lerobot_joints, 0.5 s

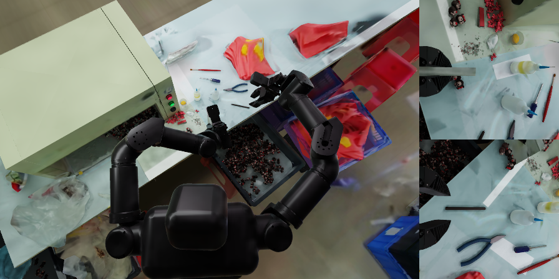R joints 75 -135 -62 -68 -50 22 61, 591 -276 96, 11 41 -91, 96 -26 0, 39. L joints 77 178 62 -103 159 -34 77, 476 -63 69, 53 16 -83, 29 -96 0, 6. Camera 72 -29 1125, 30 -2 -95, -4 -100 0
{"right_j1.pos": 74.7, "right_j2.pos": -134.9, "right_j3.pos": -62.4, "right_j4.pos": -67.9, "right_j5.pos": -50.4, "right_j6.pos": 21.6, "right_j7.pos": 60.7, "right_grip.pos": 41, "left_j1.pos": 77.4, "left_j2.pos": 177.5, "left_j3.pos": 62.1, "left_j4.pos": -103.1, "left_j5.pos": 159.1, "left_j6.pos": -34.4, "left_j7.pos": 77.1, "left_grip.pos": 6}

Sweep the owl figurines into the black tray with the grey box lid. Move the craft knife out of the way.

{"right_j1.pos": 74.7, "right_j2.pos": -134.9, "right_j3.pos": -62.4, "right_j4.pos": -67.9, "right_j5.pos": -50.4, "right_j6.pos": 21.6, "right_j7.pos": 60.7, "right_grip.pos": 42, "left_j1.pos": 77.5, "left_j2.pos": 177.3, "left_j3.pos": 63.0, "left_j4.pos": -98.4, "left_j5.pos": 157.6, "left_j6.pos": -21.3, "left_j7.pos": 71.7, "left_grip.pos": 0}
